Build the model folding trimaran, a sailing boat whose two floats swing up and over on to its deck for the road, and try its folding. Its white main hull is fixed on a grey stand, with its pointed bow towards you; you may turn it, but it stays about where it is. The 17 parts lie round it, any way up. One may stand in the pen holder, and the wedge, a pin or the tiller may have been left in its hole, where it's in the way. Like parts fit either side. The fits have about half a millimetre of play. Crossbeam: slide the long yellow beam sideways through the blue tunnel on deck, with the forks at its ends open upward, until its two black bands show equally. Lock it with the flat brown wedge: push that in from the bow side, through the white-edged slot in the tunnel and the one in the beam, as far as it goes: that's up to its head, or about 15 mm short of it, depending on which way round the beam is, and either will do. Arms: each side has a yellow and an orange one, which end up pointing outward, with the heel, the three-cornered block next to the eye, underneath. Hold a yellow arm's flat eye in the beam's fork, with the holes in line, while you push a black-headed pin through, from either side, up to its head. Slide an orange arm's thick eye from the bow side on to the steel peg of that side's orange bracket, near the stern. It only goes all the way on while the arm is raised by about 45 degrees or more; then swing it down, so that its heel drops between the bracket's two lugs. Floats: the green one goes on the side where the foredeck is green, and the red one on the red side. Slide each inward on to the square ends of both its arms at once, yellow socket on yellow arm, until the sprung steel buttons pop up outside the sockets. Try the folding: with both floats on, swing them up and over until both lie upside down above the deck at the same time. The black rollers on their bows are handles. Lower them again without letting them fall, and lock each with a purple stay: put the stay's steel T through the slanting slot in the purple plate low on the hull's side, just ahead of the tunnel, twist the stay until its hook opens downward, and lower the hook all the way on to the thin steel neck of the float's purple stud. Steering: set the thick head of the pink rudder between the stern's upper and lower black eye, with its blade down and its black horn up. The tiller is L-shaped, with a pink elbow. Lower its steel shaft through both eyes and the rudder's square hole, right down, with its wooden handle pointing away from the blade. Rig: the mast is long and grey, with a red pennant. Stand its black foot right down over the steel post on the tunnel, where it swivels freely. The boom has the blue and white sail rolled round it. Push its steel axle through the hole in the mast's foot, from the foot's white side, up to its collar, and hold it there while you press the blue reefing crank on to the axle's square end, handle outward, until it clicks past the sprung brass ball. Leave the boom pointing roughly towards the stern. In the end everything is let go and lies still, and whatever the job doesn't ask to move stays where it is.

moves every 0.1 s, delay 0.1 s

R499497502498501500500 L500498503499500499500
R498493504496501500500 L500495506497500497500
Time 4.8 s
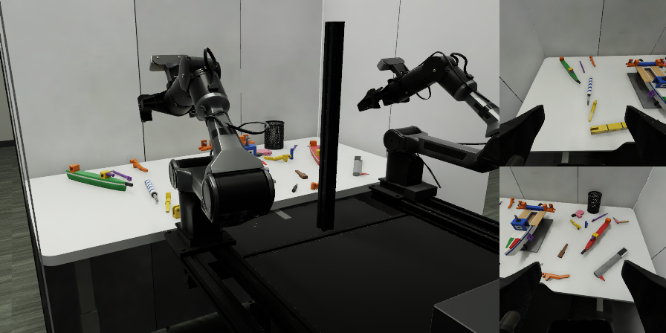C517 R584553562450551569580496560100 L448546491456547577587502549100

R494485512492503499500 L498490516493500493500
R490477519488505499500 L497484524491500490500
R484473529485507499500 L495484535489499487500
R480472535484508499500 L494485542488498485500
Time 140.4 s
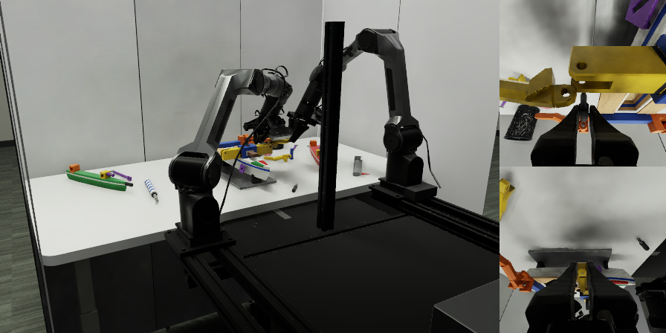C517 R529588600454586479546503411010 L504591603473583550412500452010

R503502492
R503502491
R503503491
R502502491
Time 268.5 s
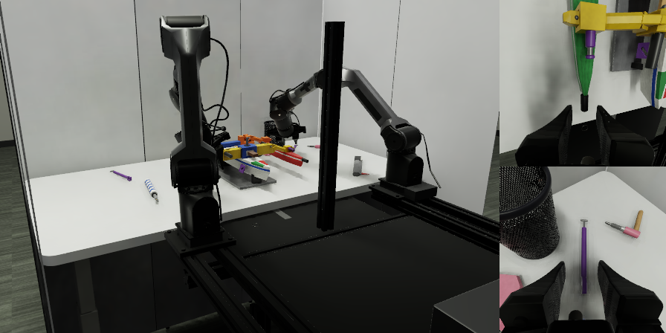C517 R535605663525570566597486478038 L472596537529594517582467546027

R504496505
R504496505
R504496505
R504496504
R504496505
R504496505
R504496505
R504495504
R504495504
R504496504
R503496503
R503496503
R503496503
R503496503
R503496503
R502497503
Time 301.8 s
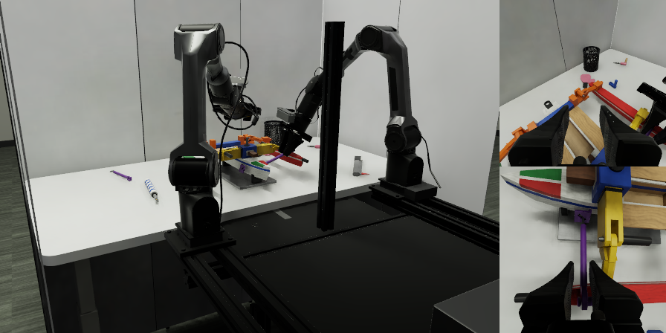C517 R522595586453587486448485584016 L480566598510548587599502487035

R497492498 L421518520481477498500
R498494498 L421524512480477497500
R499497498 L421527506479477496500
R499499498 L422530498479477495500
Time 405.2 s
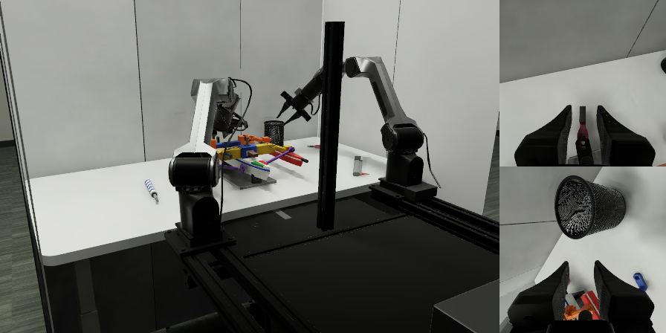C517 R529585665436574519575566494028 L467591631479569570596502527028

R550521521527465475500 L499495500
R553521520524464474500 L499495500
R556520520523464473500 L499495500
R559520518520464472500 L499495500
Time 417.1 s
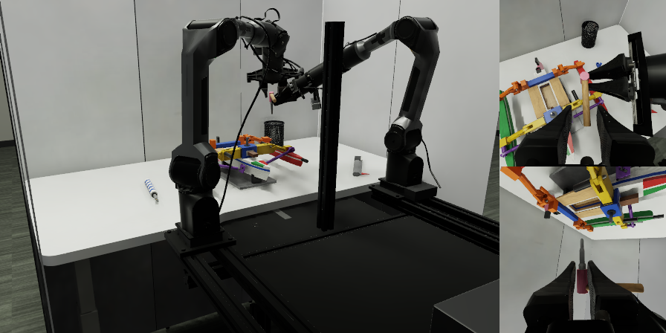C517 R514554590414550512495514401012 L512549578500573568600494507028

L501511513500497499500
L501508513
L500504511
L500501508
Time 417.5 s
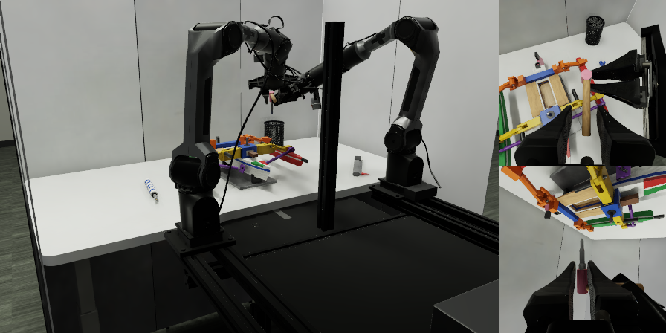C517 R515554591414550512495514401012 L512552580498574567599494509028

L501498506
L501498506
L501498506
L501498505
L501499505
L500499505
L500498505
L501499505
L501499505
L500499505
L500499505
L500499505
L500499505
L500499505
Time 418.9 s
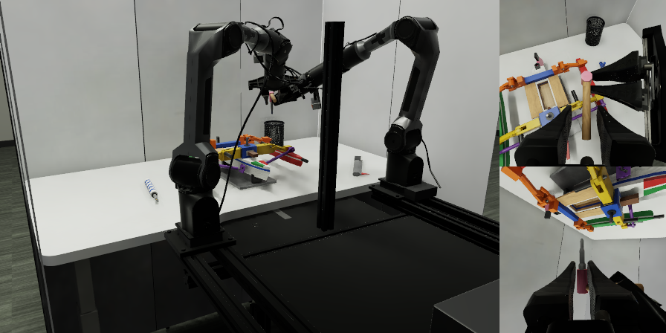C517 R515554591414550512495514401012 L512552580499574567599494509028

L501499504
L501499503
L501499502
hold
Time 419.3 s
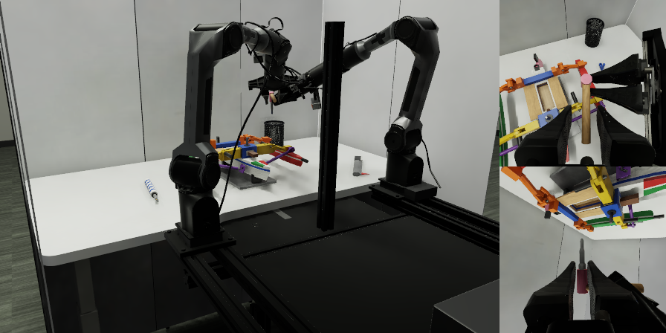C517 R515554591414550512495514401012 L513552581499573568599493509028

L500499501500500500472
L500499501500500500472
L500500500500500500485
L498500500500500500491
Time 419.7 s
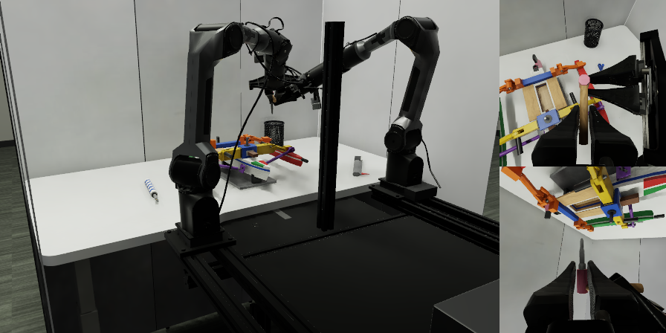C517 R515554591414550512494514401012 L513552581499573568599493509009

L498500500500500500491
L498500500500500500491
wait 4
R500500500501500500514
R500500500501500500514
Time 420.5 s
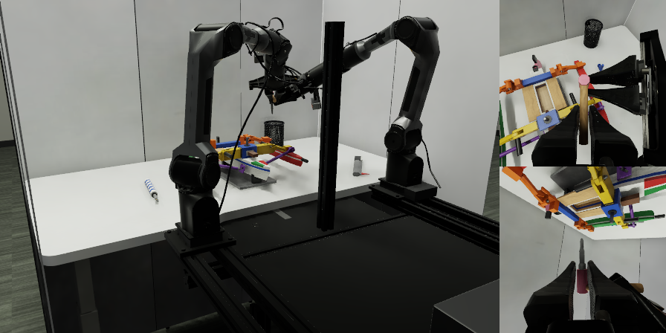C517 R515554591415550512494514401018 L513552582499573568599493509009

R500500500500500500511
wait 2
L501499499
hold
R503498499
R508496499
R512493498
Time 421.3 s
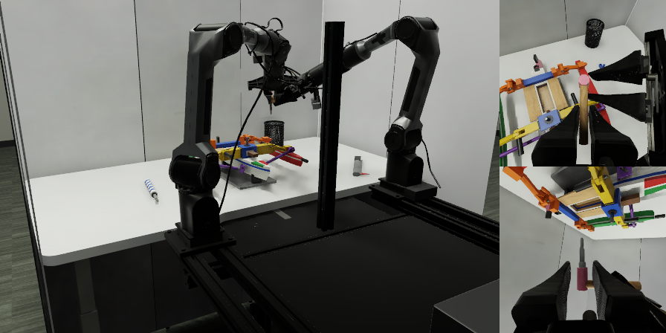C517 R515553591414550514493515401024 L512552582499573568599493509009

R515493496
R510496494
R505500494
R502502495 L496499505499499501491
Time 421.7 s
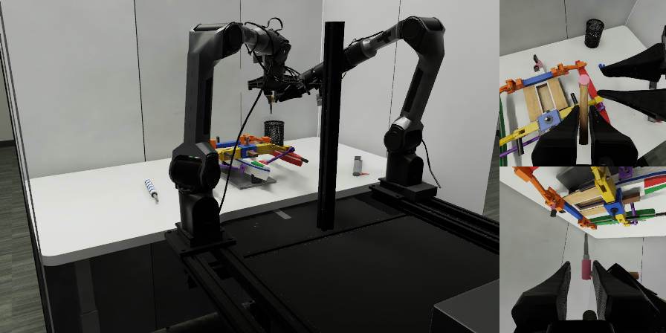C517 R519551591414549515492515402024 L512552582499573568599493509009

R501502496 L492498512499498501491
R501502496 L482497523498496502491
R501502496 L473501531496494503491
R501502496 L464506537495493504491
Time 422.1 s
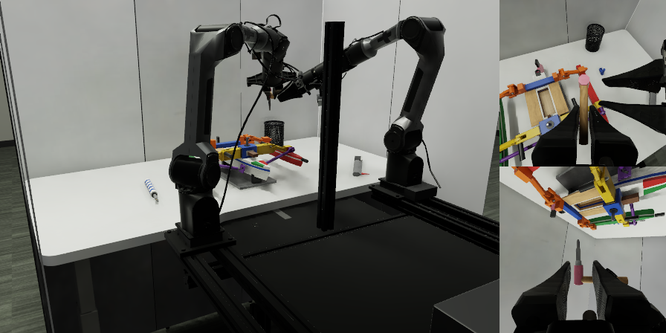C517 R519551591414550515492515401024 L509549587497573568599493511009

R500502496 L458509539494493504491
R500502496 L451520542493493504491
R500502496 L446530543492494503491
R500502496 L445543539492494503491
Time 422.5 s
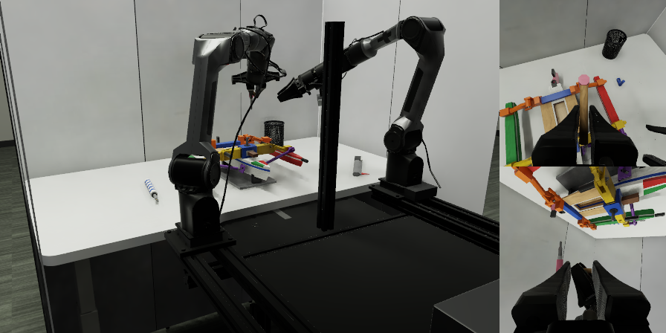C517 R519551591414550515492515401024 L491555602488577563598498520009

R500502496 L445550535493494502491
R500501496 L450551528494495501491
R500501497 L455546526497496500491
L469538520
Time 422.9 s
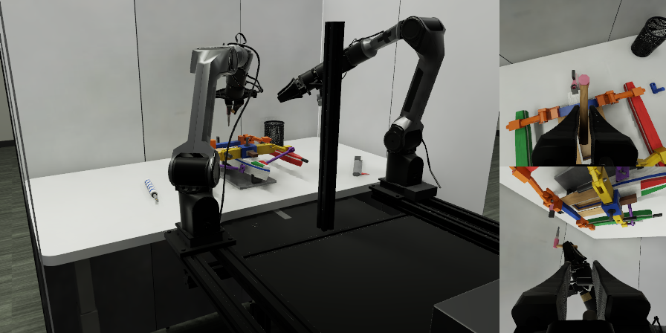C517 R519551591414550513493515401024 L475571610483581556596502527009

L480533515500498500491
L491525509
L496522505
L498515503
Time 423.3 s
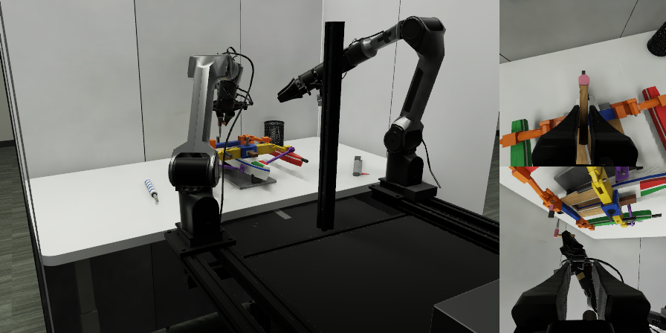C517 R519551591414550513493515401024 L472577612483581556596502527009

L497509503
L496506503
L496505503
L496505503
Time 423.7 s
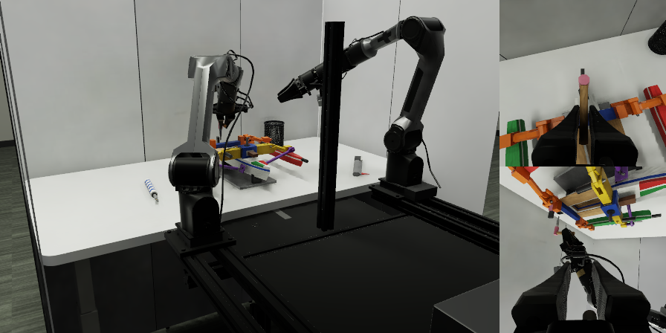C517 R519551590415550513493515401024 L472578612483581556596501527009

L496505503
L496504502
L497502502
hold
hold
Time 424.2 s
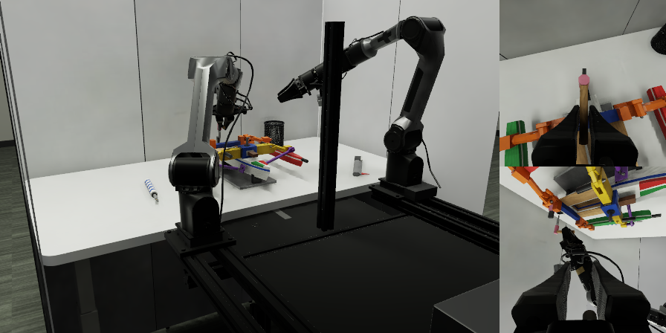C517 R519551590414550513493515401024 L471580612483581555596502528009

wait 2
L500500501501501499491
L500501501502501498491
L500503501
L501505499
L502504499
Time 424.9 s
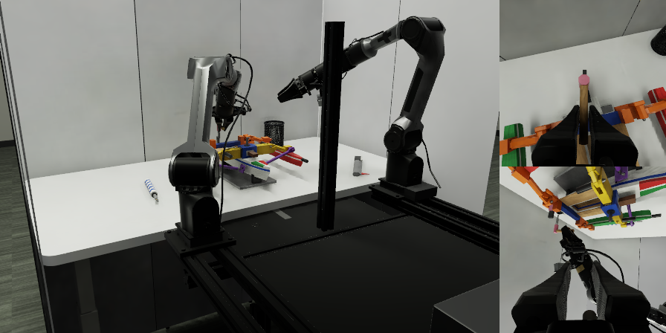C517 R519551590414550513493515401024 L471581613483580557596501527009

L502504498
L501505498
L501507498
L501508499
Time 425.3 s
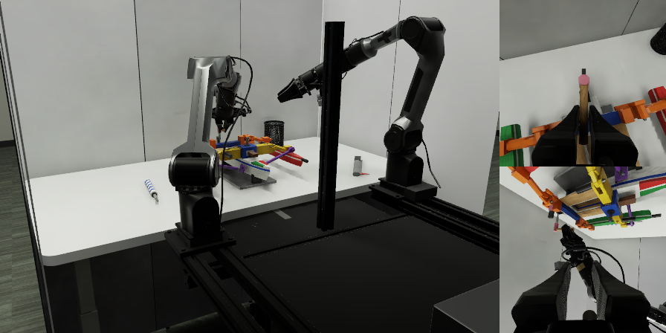C517 R519551590414550513493515401024 L471582613484580557596500527009

L501510499
L500510499
L500511499
L500512499
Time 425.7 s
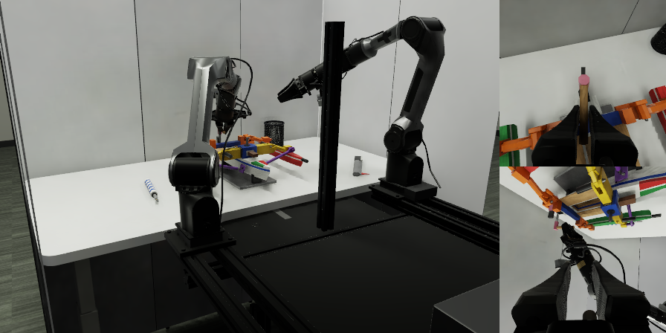C517 R519551590414550513493515401024 L471583613484580558596499527009

L500500500
L500500500500500500491
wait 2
L500502500500500500507
L500503500
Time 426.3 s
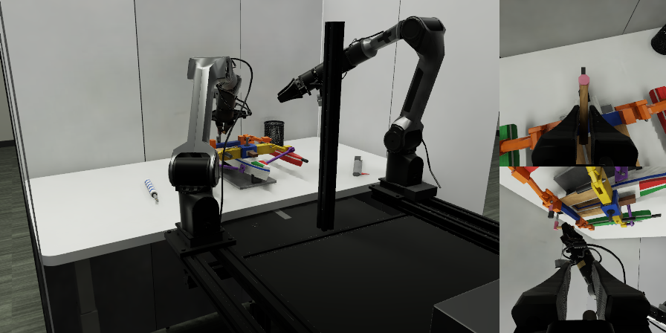C517 R519551590414550513493515401024 L471583613484580558596499527009

L500506500
L500509500
L500509500
L500511500499501500500
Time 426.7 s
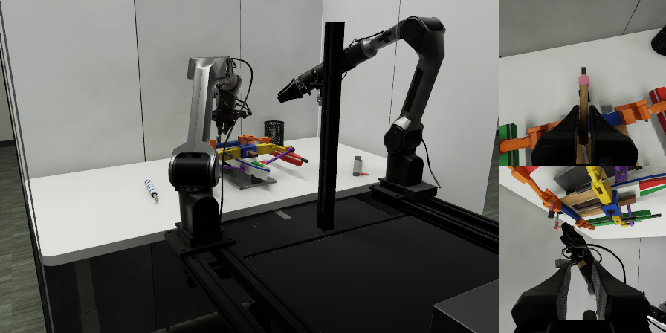C517 R519551590414550513493515401024 L471583613484580558596499528010

L500514500
L500515500
L500518499
L500500500500500500500
hold
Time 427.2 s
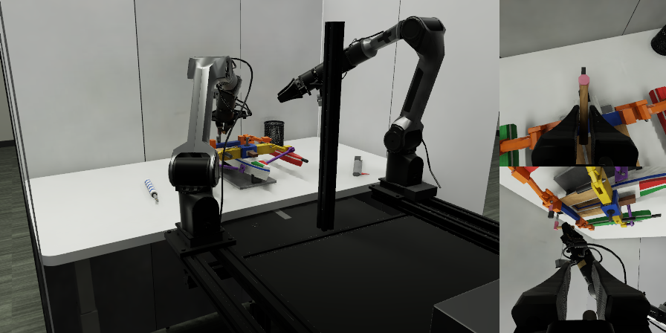C517 R519551590414550513493515401024 L471584613484580558596499528010

hold
L499502500
hold
L499501499
L499501498498501500500
L499501497497501500500
L499501497
L499501497
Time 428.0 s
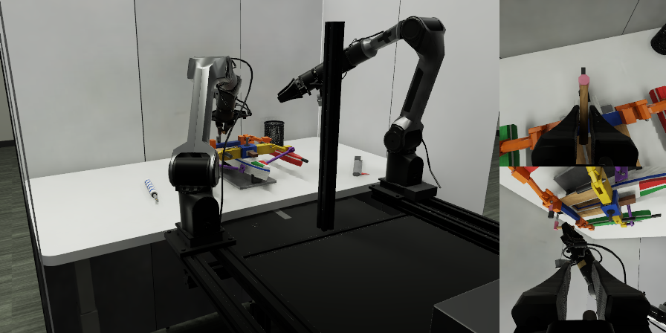C517 R519551590414550513493515401024 L471583613484580558596500527010

L499501497
L499501497
L499501497
L500501498
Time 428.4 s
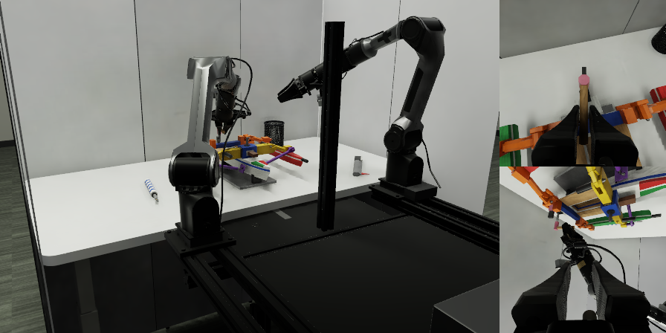C517 R519551590414550513493515401024 L471583613484580557596500527010

L500501498
L500501498
L500501498
L500501498
L501501498
L501501498
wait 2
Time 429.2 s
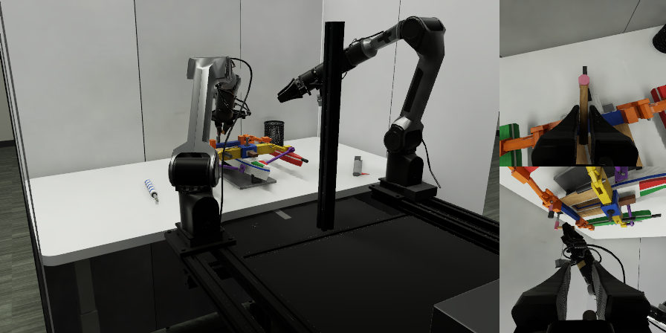C517 R519551590414550513493515401024 L471584613484581557596500527010

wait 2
L501501499
L501502499
L501505500
L501508500
L501508500
L501509500
L501510500
L501509500
